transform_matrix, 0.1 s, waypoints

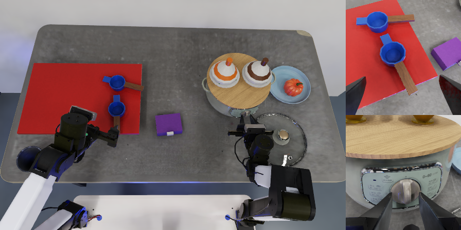R 365 -325 90, 95 -1 -30, -1 -100 0, 30. L 282 196 241, 66 -25 -71, -35 -94 0, 87. Camera -1 -3 993, 38 -3 -92, -1 -100 3
right matrix: 0.302 -0.006 0.953 0.365 0.002 -1.000 -0.007 -0.325 0.953 0.005 -0.302 0.090; gripper: 0.030
left matrix: 0.666 -0.345 0.662 0.282 -0.242 -0.939 -0.246 0.196 0.706 0.004 -0.708 0.241; gripper: 0.087

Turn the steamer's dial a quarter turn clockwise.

right matrix: 0.301 -0.016 0.954 0.370 -0.006 -1.000 -0.014 -0.326 0.954 -0.002 -0.301 0.089; gripper: 0.026
left matrix: 0.666 -0.346 0.661 0.282 -0.243 -0.938 -0.247 0.195 0.706 0.004 -0.708 0.242; gripper: 0.088
